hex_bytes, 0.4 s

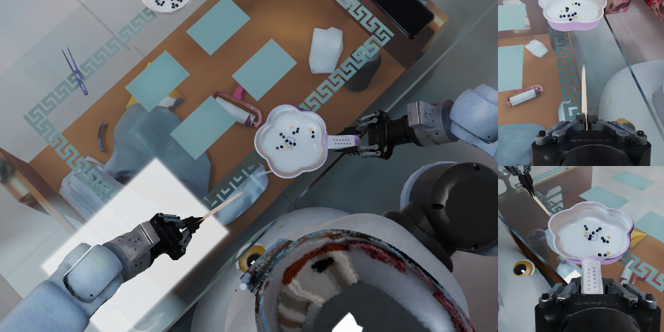R 181 1179 269, -70 71 0, 1 1 100, 28. L -98 1205 117, 53 76 37, 57 0 -82, 4. Camera 1219, 0 98 19, 100 0 0

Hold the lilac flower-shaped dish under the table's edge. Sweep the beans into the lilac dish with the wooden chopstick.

85F8B38C8800800800FFF8048057F97FB7FD7F9FFF
